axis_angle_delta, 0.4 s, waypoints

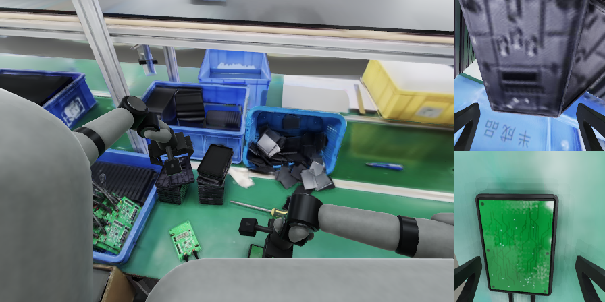R 296 -65 40, -7 15 -99, 95 -29 -11, 89. L 572 234 132, 18 -6 -98, -28 95 -10, 89. Base. Camera 62 60 694, 70 0 -71, 0 -100 0

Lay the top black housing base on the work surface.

right position: -0.4 0.2 -1.2; rotation: -0.87 0.07 -0.48 0.2
left position: 0.4 -0.4 -1.3; rotation: 0.48 0.87 -0.10 0.2
base: 0.0 0.0 0.0
